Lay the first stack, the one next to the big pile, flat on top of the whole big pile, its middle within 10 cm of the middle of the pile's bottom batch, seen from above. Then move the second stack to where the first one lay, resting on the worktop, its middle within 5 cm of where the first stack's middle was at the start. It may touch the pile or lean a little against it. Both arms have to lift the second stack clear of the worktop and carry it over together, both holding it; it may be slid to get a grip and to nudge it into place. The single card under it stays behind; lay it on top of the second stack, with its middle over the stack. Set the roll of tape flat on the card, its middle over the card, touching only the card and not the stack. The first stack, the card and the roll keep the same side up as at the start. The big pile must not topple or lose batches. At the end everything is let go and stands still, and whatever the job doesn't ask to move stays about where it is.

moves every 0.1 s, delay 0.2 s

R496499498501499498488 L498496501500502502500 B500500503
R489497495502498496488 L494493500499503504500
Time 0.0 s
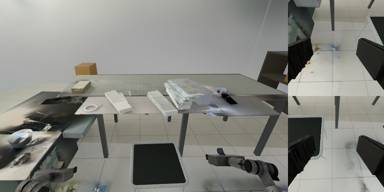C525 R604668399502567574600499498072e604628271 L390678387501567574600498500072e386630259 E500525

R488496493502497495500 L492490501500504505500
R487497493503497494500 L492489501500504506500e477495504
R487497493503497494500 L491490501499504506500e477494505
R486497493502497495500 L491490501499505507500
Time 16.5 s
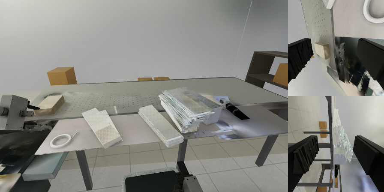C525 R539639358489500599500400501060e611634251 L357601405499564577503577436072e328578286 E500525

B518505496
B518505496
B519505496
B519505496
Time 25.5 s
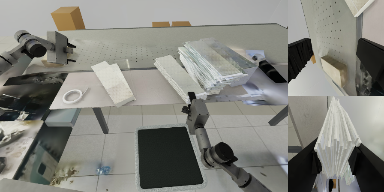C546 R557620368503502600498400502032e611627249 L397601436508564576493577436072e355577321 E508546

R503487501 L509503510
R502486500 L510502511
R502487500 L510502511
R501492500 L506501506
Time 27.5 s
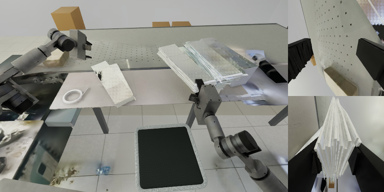C546 R561603369503502600498400502032e612626253 L413607455508564576493577436072e378576335 E508546

R500496500e495501497 L505501505
R500497500e495501496 L505501505
R501497500 L504501505
R500497500 L504501504
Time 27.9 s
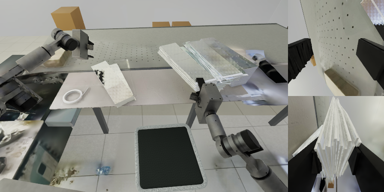C546 R561601369503502600498400502032e612626253 L415607458508564576493577436072e381576336 E508546

R500497500 L504501504
R500498500 L504500503
L503500503
L503501503
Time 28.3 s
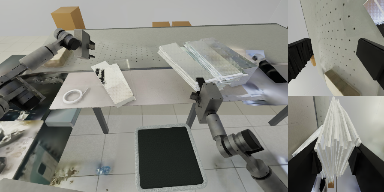C546 R561601369503502600498400502032e612626253 L416608459508564576493577436072e384575337 E508546

L503501503
L503501503
L503500503
L503500503
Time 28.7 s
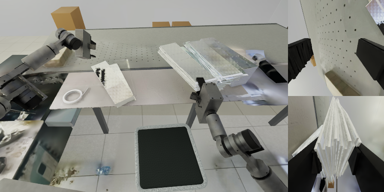C546 R561601369503502600498400502032e611626252 L417608461508564576493577436072e386575338 E508546

Re496501495 L503501503
Re495501495 L503501503
L503501503
L502500502
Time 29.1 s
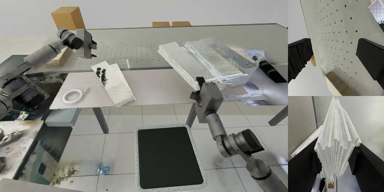C546 R561600369503501600499400501032e611626252 L418608462508564576493577436072e387574339 E508546

hold
hold
hold
hold
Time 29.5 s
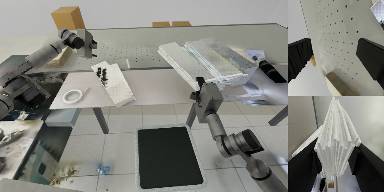C546 R561600369503501600499400501032e610626252 L419608462508564576493577436072e388574339 E508546

R505496500500501500490
R510492502500503500490
R510491502
R509492502500502500490 L501501501
R511492502500503500490
R512492502
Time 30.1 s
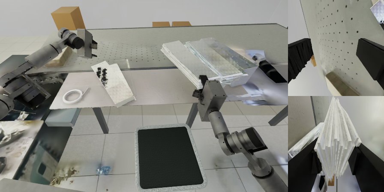C546 R565597369506502600499400502032e610626253 L419609463508564576493577436072e388574339 E508546

R511492502500502500490
R512491503500503500490e497500500
R511491502 L500501501
R511492502501502500490
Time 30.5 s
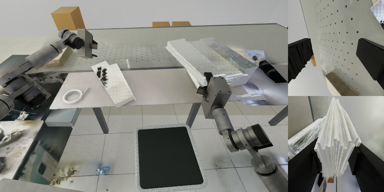C546 R570594371510502599498400502032e611626254 L419609463508564576493577436072e389574339 E508546

R511495502 L500502501
R513497502500502500490 L500503502
R513498502 L500504503
R513497503 L501504503
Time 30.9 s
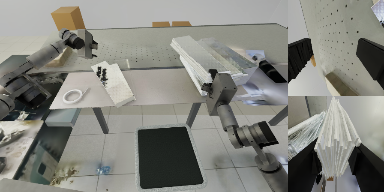C546 R575592372513501599498400502032e612625254 L419610463508564576493577436072e389574339 E508546

R514497503 L501503503
R515497502500501500490e504500498 L501503502
R515497502e502500497 L500504502
R511498502500502501490 L500503502
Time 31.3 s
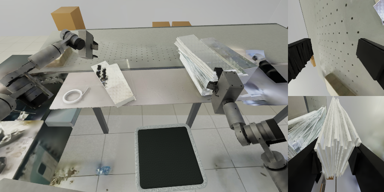C546 R582590373514501599498400502032e615625254 L419611465508564576493577436072e391574340 E508546

R510500502 L501504503
R513501502 L501505503
R514502502 L500505503
R514501502 L501505503
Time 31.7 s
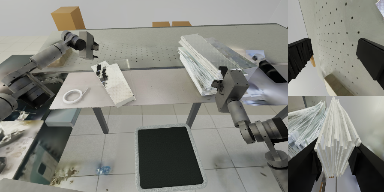C546 R586590374515502599499400502032e616625254 L419613466508564576493577436072e392574340 E508546

R513501502 L501506503
R513501502 L500506503
R512502502 L501505502
R509501501 L501503501
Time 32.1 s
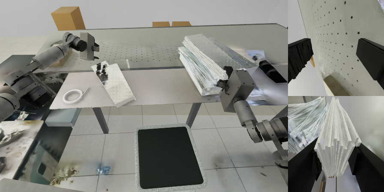C546 R591591375515502599499400502032e621624253 L419615467508564576493577436072e394574340 E508546

R507503501 L500504501
R506505501 L500505501
R506506501 L500506501
R506506501 L500505501
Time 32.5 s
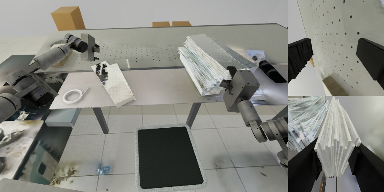C546 R595592375515501599499400501032e625623252 L419617467508564576493577436072e396574340 E508546

R505505501 L500504500
R504504501e498501493 L501504500
R504504500e498501493 L501504500
R504503500 L500503500
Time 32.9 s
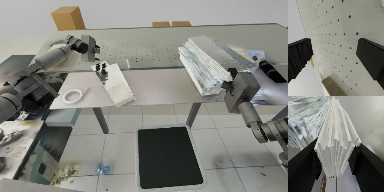C546 R597594376515501599499400501032e626623250 L420619468508564576493577436072e396574340 E508546

R502503500 L500503500
R501503500 L500503500
R500504500 L500503500
R500505500 L500504500
